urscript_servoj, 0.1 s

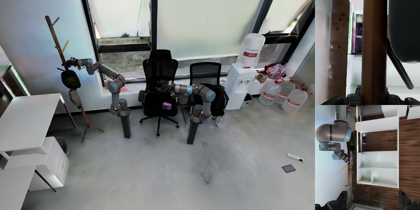R joints -137 -76 56 -162 -137 0, -397 18 1371, 8 100 3, -100 8 1, 87. L joints -207 -101 90 -167 -48 -1, -43 1098 1297, -25 97 -3, -97 -25 -1, 37. Camera -1662 -99 2319, 73 6 -69, 10 -99 2
servoj([-2.3888, -1.3252, 0.9821, -2.8251, -2.3937, -0.0026]) # right
rq_move(2) # right
servoj([-3.6164, -1.7550, 1.5770, -2.9196, -0.8424, -0.0244]) # left
rq_move(148) # left

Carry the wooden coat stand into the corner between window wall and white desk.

rq_move(1) # right
servoj([-3.7680, -1.7477, 1.5694, -2.9394, -0.8412, -0.0235]) # left
rq_move(255) # left
